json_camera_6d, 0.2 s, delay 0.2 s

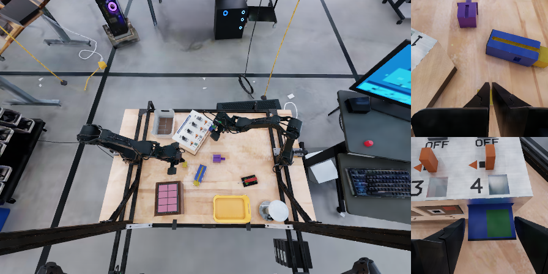R 54 -56 1096, -55 1 83, 51 -79 35, 54. L -130 141 987, 66 32 69, -2 92 -40, 0. Camera 1054, 0 -40 -91
{"right": {"position": [0.054, -0.056, 1.096], "rotation": [-0.661, -0.618, -0.426, 0.509, -0.786, 0.350], "gripper": 0.054}, "left": {"position": [-0.130, 0.141, 0.987], "rotation": [0.755, -0.246, -0.608, -0.024, 0.916, -0.401], "gripper": 0.000}}

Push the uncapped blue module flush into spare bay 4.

{"right": {"position": [0.064, -0.051, 1.095], "rotation": [-0.663, -0.617, -0.423, 0.509, -0.786, 0.350], "gripper": 0.054}, "left": {"position": [-0.130, 0.140, 0.987], "rotation": [0.754, -0.247, -0.609, -0.024, 0.916, -0.401], "gripper": 0.000}}
